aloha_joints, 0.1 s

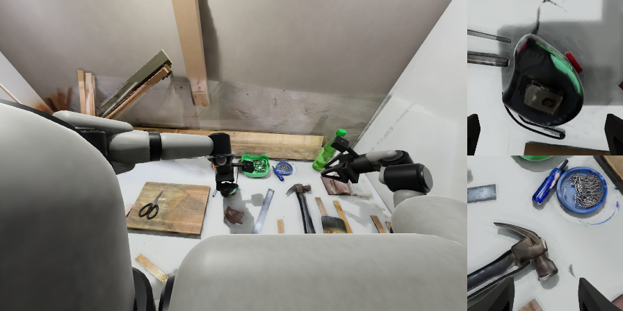R joints 26 28 36 -147 -23 42 -99, 421 -273 152, 37 52 -77, 82 -58 1, 41. L joints -58 38 -80 -105 15 58 -39, 428 93 65, 0 -5 -100, -100 -9 0, 85. Torso joints 635. Base. Camera 65 62 600, 70 0 -72, 0 -100 0
[-1.008, 0.661, -1.396, -1.837, 0.254, 1.017, -0.689, 0.95, 0.450, 0.484, 0.627, -2.570, -0.396, 0.739, -1.724, 0.46, 0.635, 0.000, 0.000, 0.000]

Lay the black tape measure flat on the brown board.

[-1.008, 0.656, -1.398, -1.827, 0.250, 1.009, -0.691, 0.96, 0.450, 0.484, 0.627, -2.570, -0.396, 0.739, -1.724, 0.47, 0.635, 0.000, 0.000, 0.000]
